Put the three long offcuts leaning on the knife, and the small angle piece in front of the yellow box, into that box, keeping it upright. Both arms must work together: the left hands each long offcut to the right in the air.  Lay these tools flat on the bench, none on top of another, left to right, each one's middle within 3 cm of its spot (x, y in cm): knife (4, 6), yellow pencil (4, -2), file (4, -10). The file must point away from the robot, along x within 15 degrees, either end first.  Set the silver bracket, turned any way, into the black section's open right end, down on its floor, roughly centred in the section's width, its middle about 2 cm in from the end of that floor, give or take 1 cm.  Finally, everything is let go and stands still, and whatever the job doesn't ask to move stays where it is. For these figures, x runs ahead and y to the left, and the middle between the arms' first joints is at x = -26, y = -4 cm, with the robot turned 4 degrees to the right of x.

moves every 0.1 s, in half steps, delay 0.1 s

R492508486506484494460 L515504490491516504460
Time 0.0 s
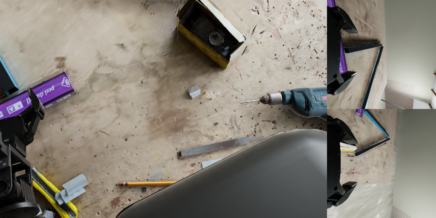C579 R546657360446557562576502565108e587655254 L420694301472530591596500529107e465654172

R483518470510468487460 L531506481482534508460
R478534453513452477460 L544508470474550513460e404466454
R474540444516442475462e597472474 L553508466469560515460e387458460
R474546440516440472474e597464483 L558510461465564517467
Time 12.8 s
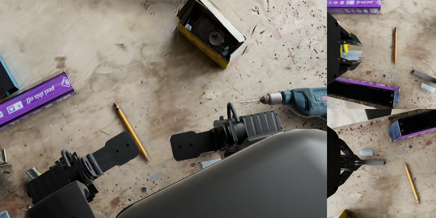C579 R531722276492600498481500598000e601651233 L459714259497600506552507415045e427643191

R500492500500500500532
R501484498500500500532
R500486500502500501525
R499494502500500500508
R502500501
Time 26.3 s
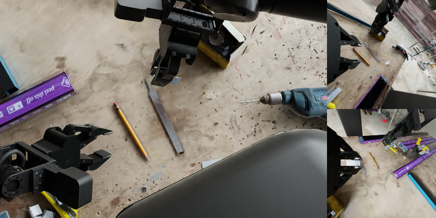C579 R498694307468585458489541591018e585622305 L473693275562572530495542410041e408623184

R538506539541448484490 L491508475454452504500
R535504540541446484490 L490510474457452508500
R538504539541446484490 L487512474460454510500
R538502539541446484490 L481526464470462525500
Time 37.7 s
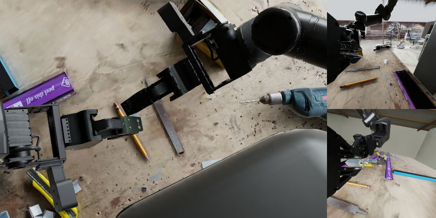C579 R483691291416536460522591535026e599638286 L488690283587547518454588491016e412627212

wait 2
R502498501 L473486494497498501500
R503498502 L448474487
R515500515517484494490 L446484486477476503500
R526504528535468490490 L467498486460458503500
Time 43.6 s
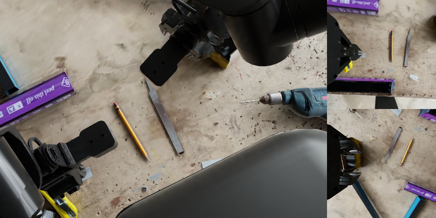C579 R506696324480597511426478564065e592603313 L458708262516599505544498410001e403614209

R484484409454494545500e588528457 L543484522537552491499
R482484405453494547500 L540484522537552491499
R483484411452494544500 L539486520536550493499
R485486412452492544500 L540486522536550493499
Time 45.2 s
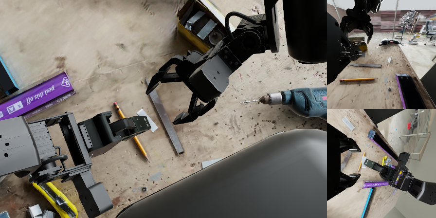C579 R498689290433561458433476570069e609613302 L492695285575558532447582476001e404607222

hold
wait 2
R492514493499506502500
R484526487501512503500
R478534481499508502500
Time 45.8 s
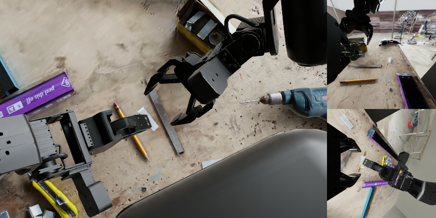C579 R497691290431561460435475572069e608614302 L492695285575558531447582478001e405607223

R472532476
R475526484
R481520489
R488516498
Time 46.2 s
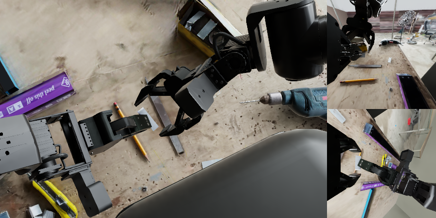C579 R492696286430560461437475573069e604618301 L492695285575558531447582478001e405607223

R492512498
R497508501500502500461
R500504500500502500461
R501502503500502500471
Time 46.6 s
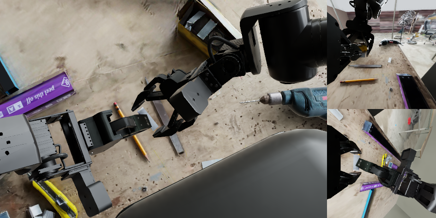C579 R490697285430560461437475573054e603619301 L492695285575558531447582478001e405607223

R501502503500502500481
R501502503500502500481
R501502503500502500481
L502500501500500500516
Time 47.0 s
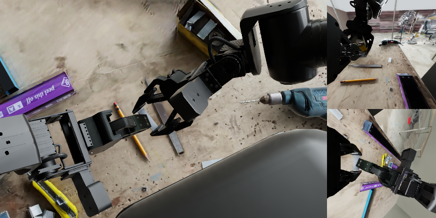C579 R490697285430559461438474574049e603620301 L492695285575558531447582478001e405607223

L502500501500500500516
L502498501500500500513
hold
hold
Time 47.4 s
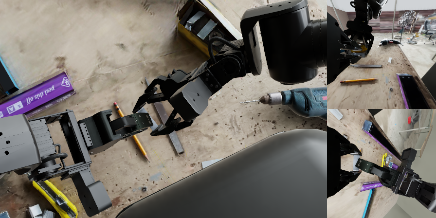C579 R490698285430560461438474574049e603620301 L492695286575558532447582478016e405607222

hold
hold
R502498501 L473486487499498502529
R503498502 L447470475498498503529
R516498532515502481490 L411498458485490523520
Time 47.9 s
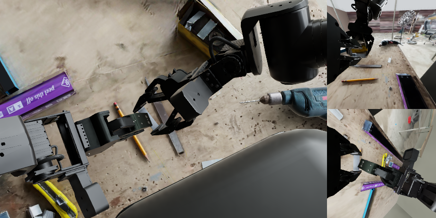C579 R491698286430560462438475574049e603619302 L489692284575558532446581477033e403606220

R529496562531504465490 L396530444472482542505
R532484586541502459490 L394542436469478547500
R535486590543502455490 L395542437469480547500
R535484593545504452490 L395542434468480546500e491494449
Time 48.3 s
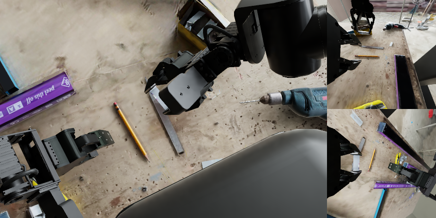C579 R498699299448583479434476571049e603612305 L468699273550583526430556456045e398599209

R533484589545502452490 L393540438469478547500e495502456
R533486589544502454490e435484530 L397544438470478545500
R535488590544502454490e423484528 L401548436469480544500
R534494583537504459490 L423546446474484534500
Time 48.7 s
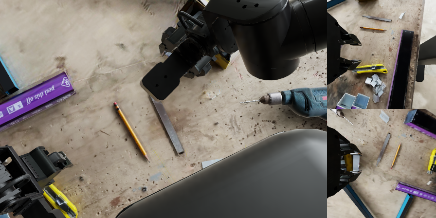C579 R507697318481598510428479567049e593607311 L445707261515598510425518437045e397599202

R533496585533502466490 L444542460482488524500
R537504585522502478490 L471524477490494513500
R539510579511500488490 L491510488
R534510562505500496490 L498504495
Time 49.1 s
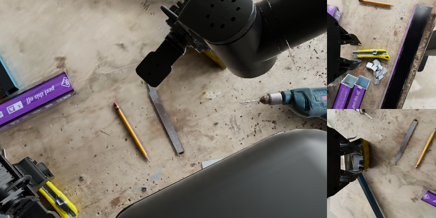C579 R514698334502596528425483564049e583603315 L436713255500600500428500430045e397600203

R527506547 L498504495
R511502525 L500504496
R505498512 L500504496
L499502497
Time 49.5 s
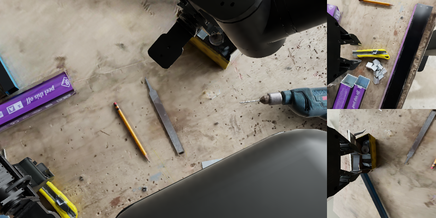C579 R519700341503596529425483564049e586602315 L436713254500600500428500430045e397600203

hold
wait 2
R499510502 L497512501
R502520505 L495522504
R503534504500502500490 L496530503
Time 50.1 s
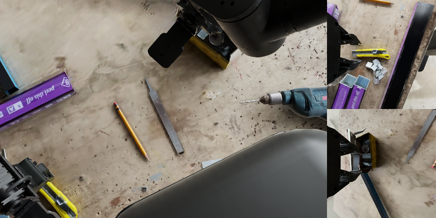C579 R519700342502596529425482564049e586602315 L435715254500600500428500430045e398601204

R503542502 L496534503
R503536499 L500528500
R503528499 L500520500
R500514500498502499514 L500514500
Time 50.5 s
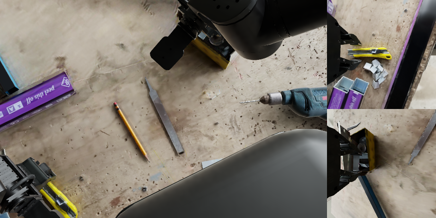C579 R520707343503595530426482564049e584605314 L435720255500600500428500430045e399603206

R499508497498502499510 L499512502
R498502499500500500508 L502508501500500500470
L502504501500500500470
L500502500500500500479
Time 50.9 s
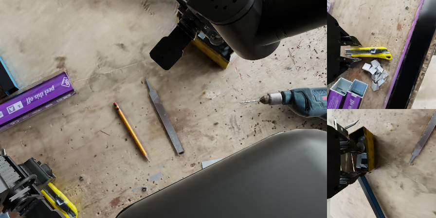C579 R520708344503596529426482565058e584606314 L435722255500600500428500430034e399604207

L500500500500500500484
L500500500500500500484
L500500500501500498484
R497476489 L500478500
R496452479 L500454500
R470438456 L520448525502502501490
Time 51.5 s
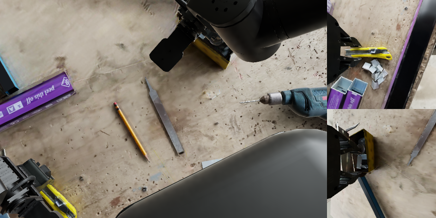C579 R520706342504596529426483565058e584606314 L435720254500600499428500430032e399604207

R450438438 L543452551503506499490
R452466405493506508460 L572474581503514499490
R473488391488514514460 L584494600503516499490
R509516372479524518470 L592504606503518499490
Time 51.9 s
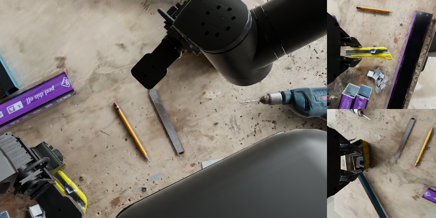C579 R513696328502596528429481568038e582606314 L445714264500600499424499435032e401604214

R530526368474530522489 L587508599500516500490e557540596
R545534365471534523500e591596427 L556516563500510500490e543536558
R545532362470534525500e597598408 L526524531
R546534361472534526500 L504518505
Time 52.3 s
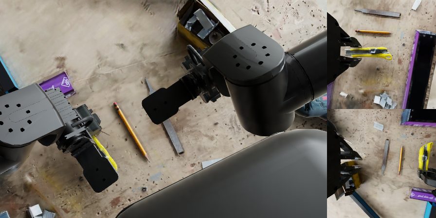C579 R518701303490599513448483584018e594621303 L458716280500600500419500442032e410610231

R547532362471534523500 L503504502
R550536361469534522500
R548538364471534523500
R544538387477526517500
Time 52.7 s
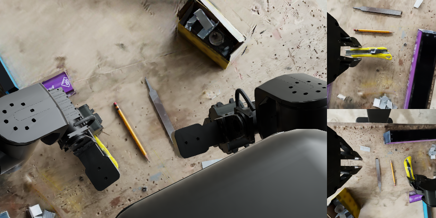C579 R525707278473596501472492596018e612634280 L459718281500600500419500442032e411611232

R536534415481520510500
R521518459491510504500
R510508485
R502502501
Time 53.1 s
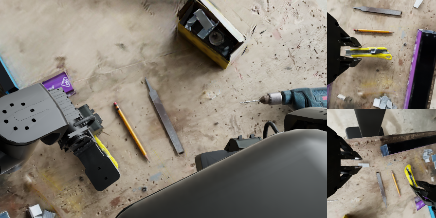C579 R530712264466594494483500599018e623634263 L459718281500600500419500442032e411611232

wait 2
R500516504 L502512501
R499534506 L502526501
R501540503 L501526498
R500536500 L500520496
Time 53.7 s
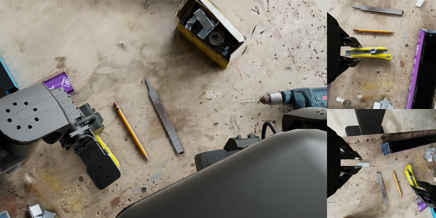C579 R530716265466594495483500599018e623635263 L459720282500600500419500442032e412612232

R500524500 L500510496500502500516
R501516498 L500506496500502500516
R498506499499498502482 L500504496500500500513
R498502499499498502482 L500504496
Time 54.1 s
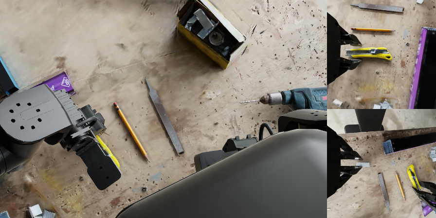C579 R530720265466594494483500599014e622635262 L459722282500600501418501442044e412613233

R501502498500500500490 L498504495
L497502496
hold
hold
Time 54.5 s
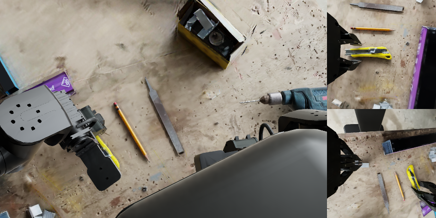C579 R530720265466594494483500598001e622635262 L459722281500600501418500442046e412612232

hold
R501490498 L501474498
R501478498 L498446499
R485480478500488500499 L474430493506500490540
R473488458498476499499 L451432484512500479540
R460496441499468502499 L422444468516498472540
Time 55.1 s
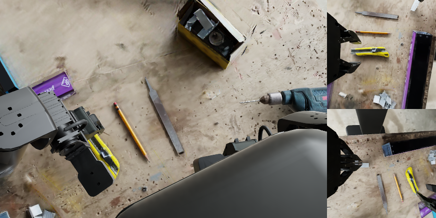C579 R530718262468594493478500598001e621636264 L457713278506600502418506443067e407607226

R456500439501464503499 L416450465519500470531
R465504448499470502499 L423464469515498477519
R472502464500478500499 L445472476510498483509
R485500485500490500499 L472486489505500491500
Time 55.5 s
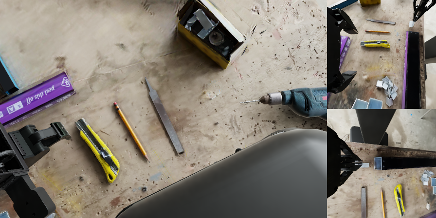C579 R523718251469594486458500591001e614639269 L443704271525596513422528444106e398599208

R494498494 L484494500
L498496503
L498498503
hold
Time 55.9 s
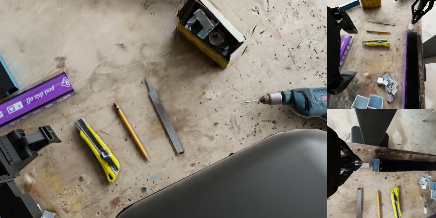C579 R521718250469594485455500590001e612640270 L440703271527595514423531445107e397598204

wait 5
R491500495
R483500490500502500499
R474502485
R469502485
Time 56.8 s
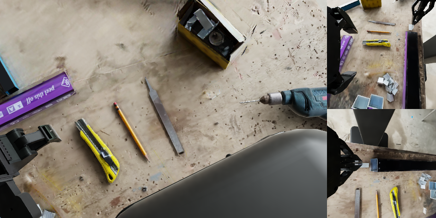C579 R519718248469594484456501590001e610642270 L440703271527595515423531445107e397598204

R469504485
R468506487
R469504485
R467502486
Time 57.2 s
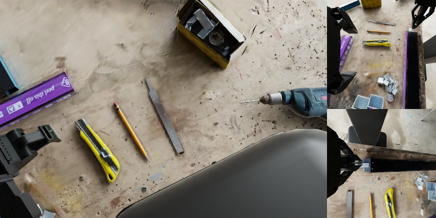C579 R513719245470594484456501590001e604645268 L440703271527595515423531445107e397598204

R473500487
R482500492
R490502497
R496504500
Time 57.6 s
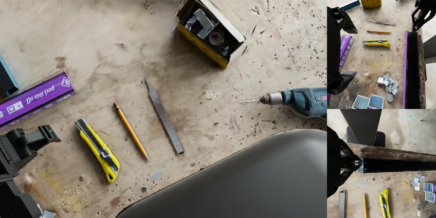C579 R509719243469594484456501590001e599648267 L440703271527595515423531445107e397598204

R499504502502500501514e503504486
R497502501502500501509e503504486
R500502496500500500506
hold
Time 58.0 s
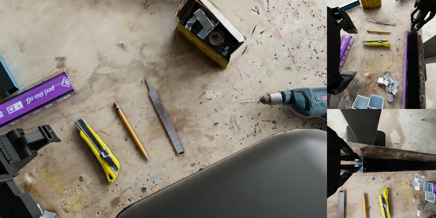C579 R509720243469594485456500590009e600648266 L440703271527595515423531445107e397598204

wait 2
R508490502
R515478506
R531460515
R542450523
